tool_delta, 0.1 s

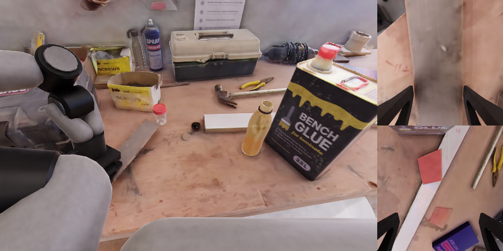R 449 118 407, -20 98 9, -48 -18 86, 89. L -209 393 206, -14 96 -22, -88 -1 48, 56. Base. Camera 439, 0 71 70, 100 0 0

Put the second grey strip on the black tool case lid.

R500500500500500500500 L500498500501500500459 B500500500
